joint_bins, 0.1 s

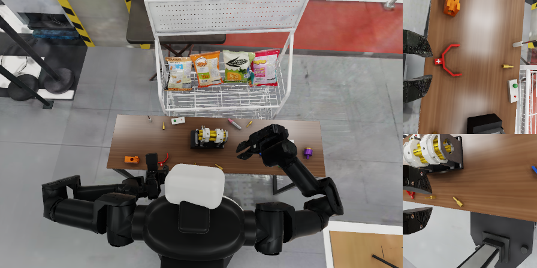R joints -20 -55 21 -130 -179 -49 -90, 331 -180 189, -15 51 -85, -99 -9 12, 23. L joints -29 74 -83 -150 91 -6 77, 267 201 102, 50 5 -86, 9 -100 0, 30. Camera 4 -26 1327, 35 2 -94, 5 -100 -1

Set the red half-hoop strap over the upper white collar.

128 128 128 128 128 128 128 57 129 127 128 131 128 126 127 77
